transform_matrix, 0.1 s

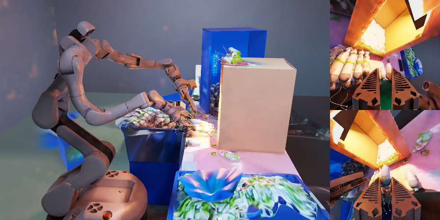R 617 62 131, 68 45 -58, -2 -78 -63, 36. L 635 143 178, 48 -65 -59, -5 -70 71, 46. Camera 637 -1707 850, -10 93 -34, 99 10 0
right matrix: 0.736 -0.019 0.676 0.617 -0.436 -0.777 0.453 0.062 0.517 -0.629 -0.580 0.131; gripper: 0.036
left matrix: 0.876 -0.055 0.479 0.635 0.309 -0.698 -0.646 0.143 0.370 0.714 -0.595 0.178; gripper: 0.046

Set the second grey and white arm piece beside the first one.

right matrix: 0.744 -0.017 0.668 0.617 -0.362 -0.850 0.382 0.030 0.561 -0.526 -0.639 0.124; gripper: 0.032
left matrix: 0.869 -0.036 0.493 0.633 0.294 -0.763 -0.575 0.168 0.397 0.645 -0.653 0.178; gripper: 0.048
